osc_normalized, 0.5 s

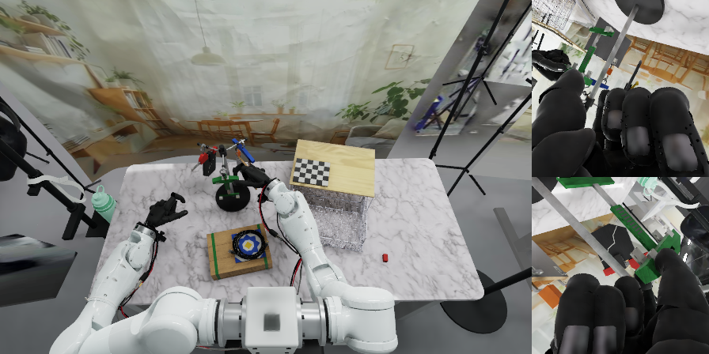R 554 136 286, -11 99 0, -99 -11 1, 15, tips 7 -128 191, 20 -144 183, 11 -119 114, 15 -111 103, 21 -115 96. L 439 326 269, 29 -86 -42, 96 24 16, 30, tips -30 137 200, -21 164 200, -11 118 119, -7 115 105, 2 117 92. Camera -119 -7 1290, 56 2 -83, -1 -100 -3

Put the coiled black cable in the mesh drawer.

[-0.004, 0.000, -0.016, 0.004, -0.007, 0.012, 0.26, -0.041, 0.029, 0.013, -0.014, -0.050, 0.043, 0.000, 0.000, 0.000, 0.000, 0.000, 0.000, 0.000, 0.000, 0.000, 0.000, 0.000, 0.000, 0.000, 0.000, 0.000, 0.29, 0.000, 0.000, 0.000, 0.000, 0.000, 0.000, 0.000, 0.000, 0.000, 0.000, 0.000, 0.000, 0.000, 0.000, 0.000]
